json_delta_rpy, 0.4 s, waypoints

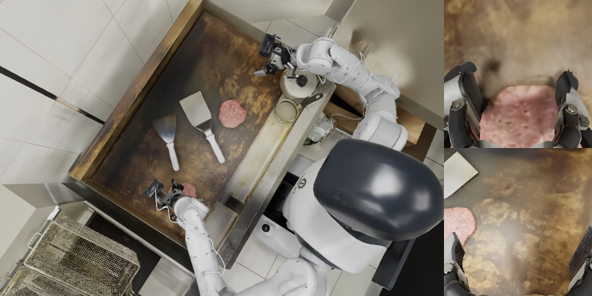R 461 -347 190, 79 21 -57, 25 -97 -2, 120. L 518 267 13, 62 0 -78, -8 -99 -6, 81. Camera 339 127 1209, 6 -11 -99, -86 -52 1

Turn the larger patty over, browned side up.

{"left": {"position": {"x": -52.4, "y": -21.4, "z": 0.3}, "rotation": {"roll": 0.0, "pitch": 0.1, "yaw": -0.1}, "grip": 0.66}}
